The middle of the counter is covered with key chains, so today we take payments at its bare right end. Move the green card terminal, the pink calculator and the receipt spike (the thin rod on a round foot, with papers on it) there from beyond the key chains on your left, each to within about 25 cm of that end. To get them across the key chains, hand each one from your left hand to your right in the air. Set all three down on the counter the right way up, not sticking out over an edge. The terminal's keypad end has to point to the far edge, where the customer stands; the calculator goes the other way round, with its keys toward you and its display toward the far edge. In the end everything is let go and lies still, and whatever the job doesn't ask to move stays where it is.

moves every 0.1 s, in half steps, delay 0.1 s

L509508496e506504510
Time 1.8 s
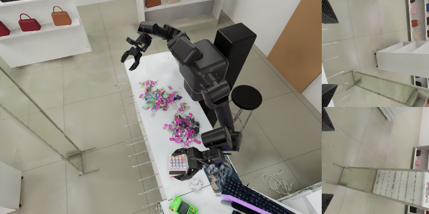C556 R434749505438560450439502579103e526738582 L512748326419558498496498600103e602760374

L534530488502494501500e523514533
L572560477506484500500e547522568
L611580469507478498500e566522596
L647588466505472497500e580512616
L671580470503466495500e583498627
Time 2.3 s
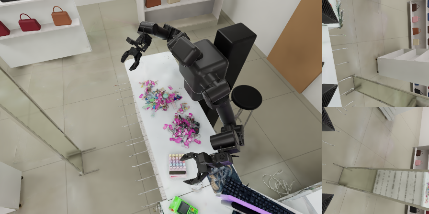C556 R434749505438560450439502579103e526738582 L531760320419557489484497599103e611762388

L677564478500464492500e577484619
L652542486496470491500e561476598
L605526494498480491500e539480564
L549514500501492496500e516490527
L514506502
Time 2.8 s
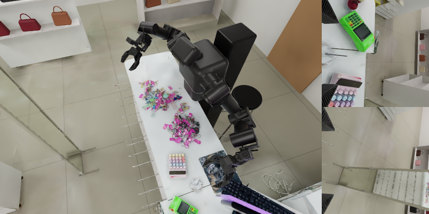C556 R434749505438560450439502579103e526738582 L561769316426561472464500593103e624760408

L504502501
hold
hold
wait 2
L492510500499500496460
L484518500500498492460
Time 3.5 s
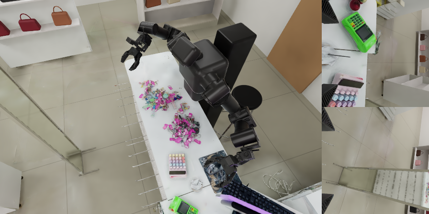C556 R434749505438560450439502579103e526738582 L561770316427561471464500593099e624760409

L474520504500500492461
L473516501498502491477
L483510502498502493492
L482508497
L479514493
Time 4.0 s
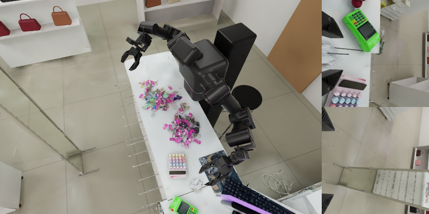C556 R434749505438560450439502579103e526738582 L557774316430566471463503593060e625759408

L475518492e503498488
L481512493e506494491
L490510497
L489508495
L491504496500500500460
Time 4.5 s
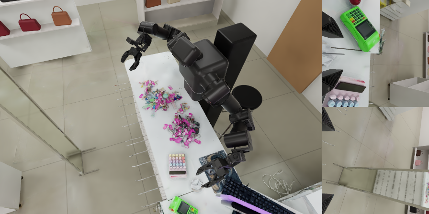C556 R434749505438560450439502579103e526738582 L553778315430566471464503593060e625759407

L495500497500500500460
L496498499500500500460
L496498499500502500468
L496498499498502499479
L496498499498500499491
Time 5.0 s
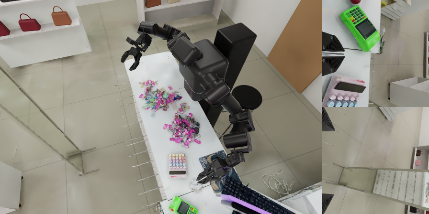C556 R434749505438560450439502579103e526738582 L553778315430566471464502593002e625759406

hold
hold
hold
L500488500
L500476500
L499466498
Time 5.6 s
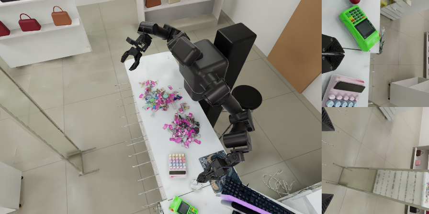C556 R434749505438560450439502579103e526738582 L552776315431566471463502593002e625759405

L499474498
L498476501
L497472503
L495466503
L496474501
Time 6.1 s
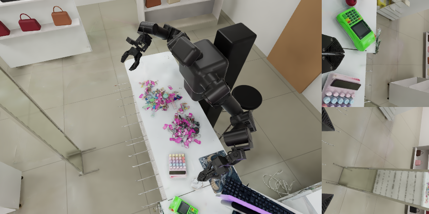C556 R434749505438560450439502579103e526738582 L552770315431566471463502593002e626758402

L495476503
L495472505e510488484
L495468505e511486482
L502478501
L500490500
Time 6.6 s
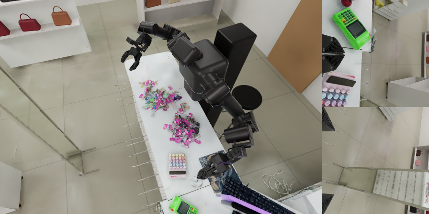C556 R434749505438560450439502579103e526738582 L551764316430566471463503593002e627756398

hold
hold
hold
L482496508499508502498e500498494
L429488533497526503498e496494474
L367478573493550504498e492490450
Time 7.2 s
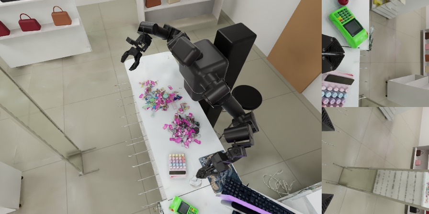C556 R434749505438560450439502579103e526738582 L545763319428565476471503596002e626755394

L322468621490572508498e485484430
L312466675491586510498e480476416
L334470719495592511498e475470411
L376476749501594511498e474464411
L428482756506590508498e470458416
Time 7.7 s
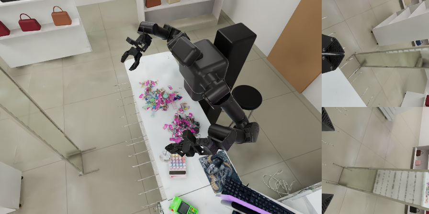C556 R434749505438560450439502579103e526738582 L503755367424556533544508589002e622749377

L476488737511578505498e470458424
L510492701514564502498e474460440
L525496649513548497498e477468453
L521498586507528498498e483480471
L508498533502510501498e493490488
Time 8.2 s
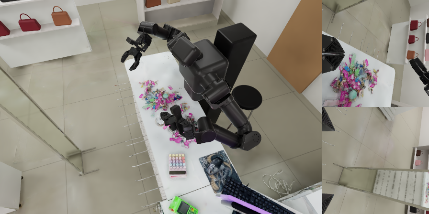C556 R434749505438560450439502579103e526738582 L503752413450549572582501557002e617741363

L502500507
L502502501
L500500500
hold
hold
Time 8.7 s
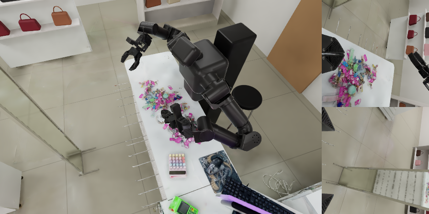C556 R434749505438560450439502579103e526737582 L503752414451549572583501556002e616740362

R498500499e499494504
R490498497505498503500e495476513
R481496495511494507500e486452523
R476496481516490508500e474430530
R477502463520484509500e459412531
R479508437520474511500e446400525
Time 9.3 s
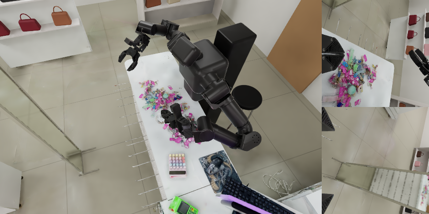C556 R428747501436560452434490574103e519725586 L503752414451549572583501556002e616740362

R496518404518464511500e431396513
R521532371514456508500e412402496
R553546342511446505500e399414476
R591558323504438501500e389434457
R632564315497432495500e387458442
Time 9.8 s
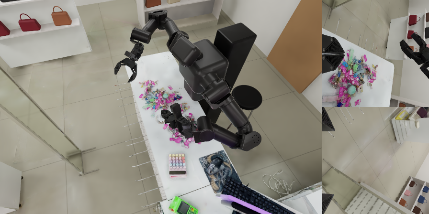C556 R435752465454559433411476539103e498704583 L503752414451549572583501556002e616740362

R674566322490430489500e390482428
R700554341484432483500e400506423
R714540369483438479500e413524420
R704520400481446479500e431534424
R682502427481454479500e449538435
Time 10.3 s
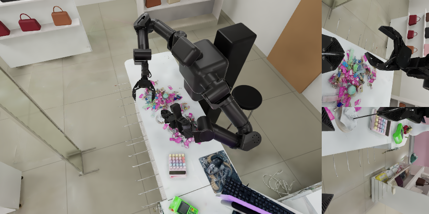C556 R482761427506549413402488487103e476703567 L503752414451549572583501556002e616740362

R640496456486466482500e465532450
R583494476490480489500e481522470
R533496492495492495500e493510488
R509500498
hold
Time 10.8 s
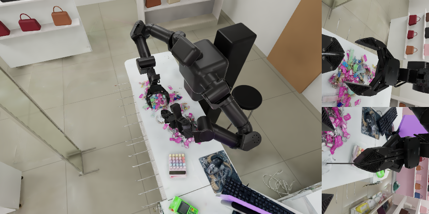C556 R502760421524541412404495471103e469708558 L503752414451549572583501556002e616740362

hold
hold
R502510486506500502460
R501520473512500503460
R502510478508500502460
R503504482501500502474
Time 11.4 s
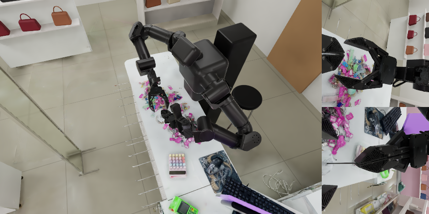C556 R502763417524546414404496471066e466707553 L503752414451549572583501556002e616740362

R503508480502500501489
R505510481502500501495
R503504488
R504504493
R503504490
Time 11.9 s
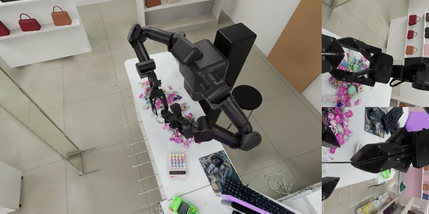C556 R503764414523547415404495472055e464708548 L503752414451549572583501556002e616740362

R503506490
R503506490
R503504488
R503502488
R502500494498500499460
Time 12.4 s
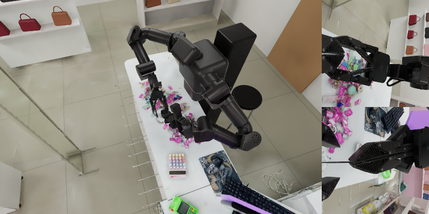C556 R503766411523547415404495472055e463709545 L503752414451549572583501556002e616740362

R501500498498500499460
R500500500500500500460
R500500500500500500474
R500500500500500500486
hold
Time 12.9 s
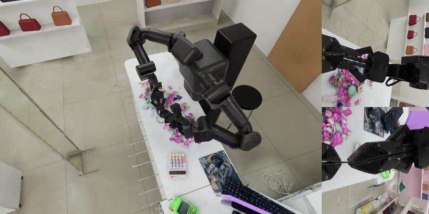C556 R503766411523546414404495472002e462709545 L503752414451549572583501556002e616740362

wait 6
L500500500500500500540
L500500500500500500540
L500500500500500500540
L500500500500500500532
L500500500500500500520
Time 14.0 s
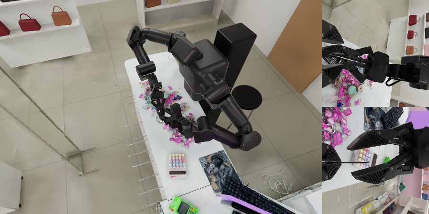C556 R503766411523546414404495472002e462709545 L503752414451549572583501556048e616740362

L500500500500500500511
hold
hold
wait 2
L504496493
L507492487
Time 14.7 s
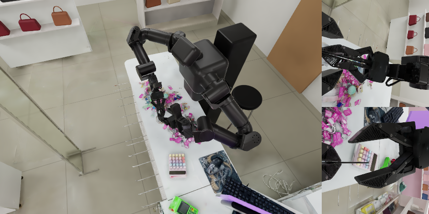C556 R503766411523546414404495472002e462709545 L504752413451549572583501556059e617740362

L508492486
L508492486
L508494486
L505496487e509490498
L504496491e507488496
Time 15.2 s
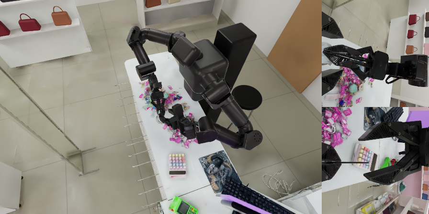C556 R503766411523546414404495472002e462709545 L506749410451548572583501556059e618740363

L505498489499500498540
L504498491501500498540
L504498491501498498534
L504498491500498500516
L504498493500500500506
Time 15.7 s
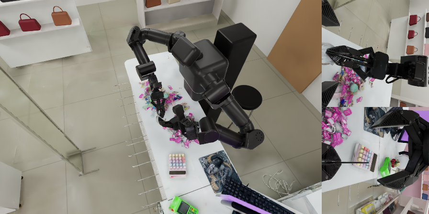C556 R503766411523546414404495472002e462709545 L507748408451549572583501556101e619738363

L503498495
L504496493
L504496493
L502498492
L502498492
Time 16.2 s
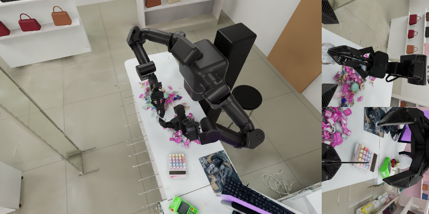C556 R503766411523546414404495472002e462709545 L508747407451549572583501555102e620738363

L504498493
L504498493e510490501
L504500493e510488501
L504502491
L502500494
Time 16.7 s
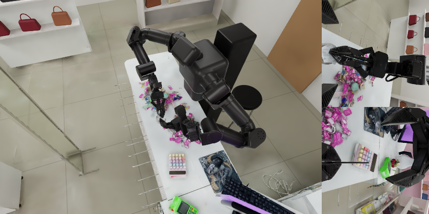C556 R503766411523546414404495472002e463709546 L509747406451549572583501556102e621737363

hold
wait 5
R491500527502504494499
R480498555503508488499
R476500568503510488499
R475498566501510488499
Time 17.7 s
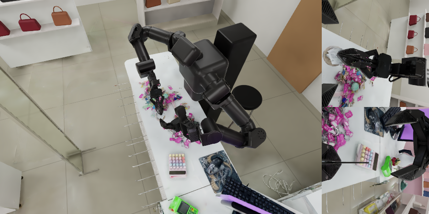C556 R500765420522546414403501476002e468708555 L509747406451549572583501556102e621736363

R477498564501510488499
R475500566503510488499
R477500566503510490499
R475498566503512490499
R477498566503512490499
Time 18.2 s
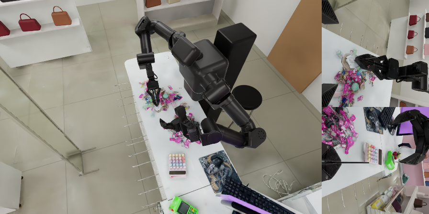C556 R494765437519545413402512485002e483706573 L509747406451549572583501556102e621736363

R475500566503510490499
R475502566502510492499
R475502566502512492499
R477500564502512492499
R477502564504512493499
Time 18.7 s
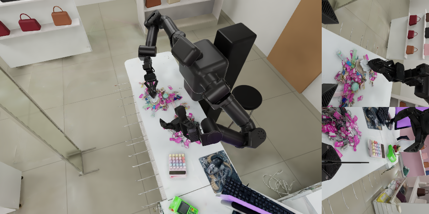C556 R488764453515545412402520494002e503703586 L509747406451549572583501556102e621736363

R477502566504512493499
R475502566503512495499
R473504565503512495499
R472504567503512495499
R474504568503512495499
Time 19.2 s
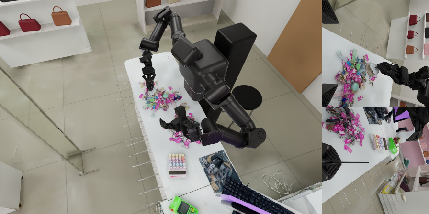C556 R482765470509546412403526504002e521700591 L509747406451549572583501556102e621736363

R474506568503512497499
R474506568505512497499
R474506568505512497499
R475506566502512499499
R474506568502512499499
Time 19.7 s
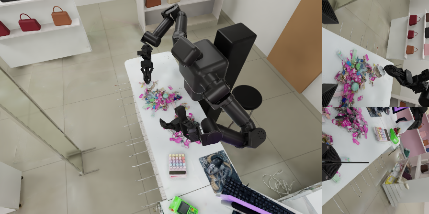C556 R475765487501549413405528514002e535697592 L509747406451549572583501556102e621736363

R474508568502512499499
R474506568504512499499
R477508566504512499499
R477508566502514501499
R476508568501514502499
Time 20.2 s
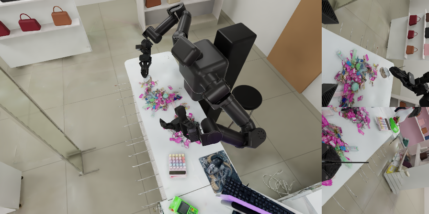C556 R469766504492550414407528525002e544695591 L509747406451549572583501556102e621736363

R478510569502512501499
R479510567501512502499
R477510566503512503499
R477510566501512502499
R477510566501512504499
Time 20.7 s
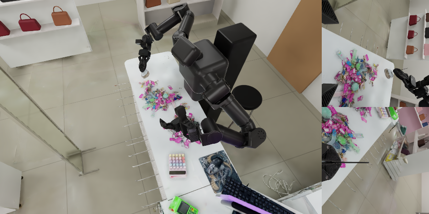C556 R463768521481551416410525535002e549695590 L509747406451549572583501556102e621736363

R479512567500514506499
R479510565500514506499
R479512565500514506499
R477512564500514508499
R477514564500514508499
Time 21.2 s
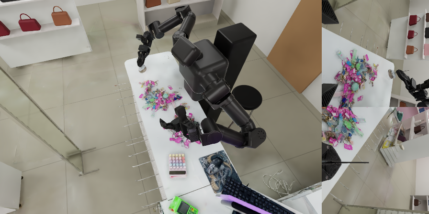C556 R457771538468550419413519546002e553698589 L509747406451549572583501556102e621736363

R479514565498512508499
R479514565497512510499
R477514564497514512499
R477514564497514512499
R479516565497514512499
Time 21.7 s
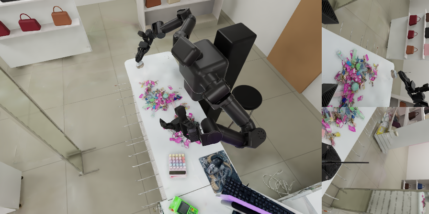C556 R451774555454544423418512556002e554705589 L509747406451549572583501556102e621736363

R479516565496514514499
R478518562494516515499
R478518562494516515499
R478518562494514517499
R479522557494514515499
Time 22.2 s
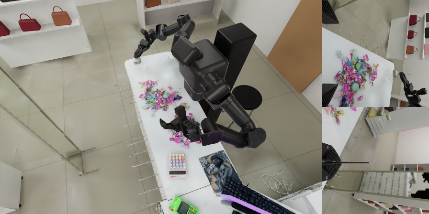C556 R445777571439534429425503566002e552717587 L509747406451549572583501556102e621736363

R479530550495514513499
R487538528496508509499
R494546509
R498542499
R497534497
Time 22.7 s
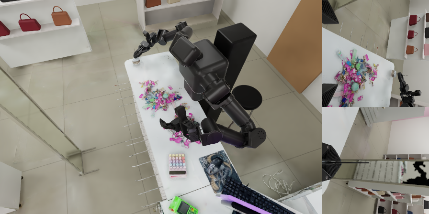C556 R443787579432528432429500571002e549728585 L509747406451549572583501556102e621736363

R497518495500498500540
R499506496500498500540
R499502498500498500540
R501504496500500500526
R499502496500500500515
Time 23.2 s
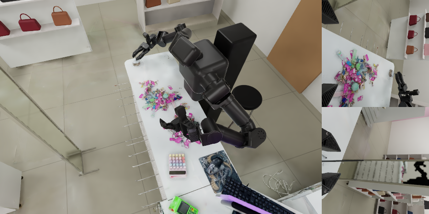C556 R442789579432528432429500571048e547731584 L509747406451549572583501556102e621736363

R501502496500498500507
hold
hold
hold
hold
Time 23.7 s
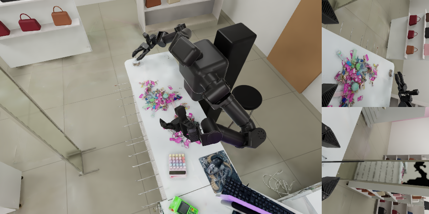C556 R443789578433528432429500570054e547730584 L509747406451549572583501556102e621736363

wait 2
R514492516
R529486530
R533472540
R534460538
R531448533501502498540
R528442528501502498540
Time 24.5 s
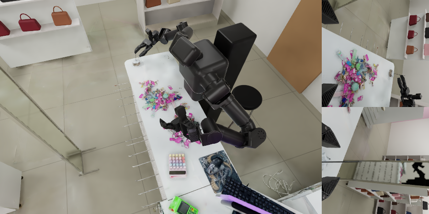C556 R450781586432528432429500570064e550727585 L509747406451549572583501556102e621736363

R518464517500500500535
R508490508500500500517
R501500502500500500507
hold
hold
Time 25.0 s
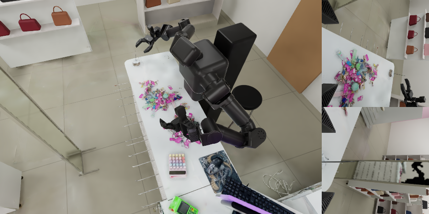C556 R452777588433528432429500570099e553722586 L509747406451549572583501556102e621736363

hold
L500508492499498498500e501496498
L498528467496496491500e499484487
L497556431491492479500e496464474
L501580401486488467500e490446460
L509598376479486460500e480432451
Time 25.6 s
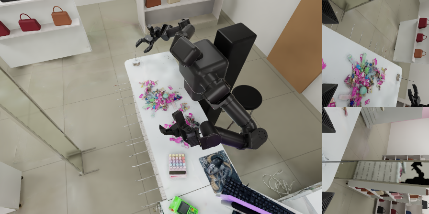C556 R452777588433528432429500570099e553722586 L508757392454560566579494561102e619729358

L518610352475484454500e470422447
L527612331472482449500e455416443
L536606319466484446500e438414443
L540592312462486447500e423418447
L540576312460486448500e411424454
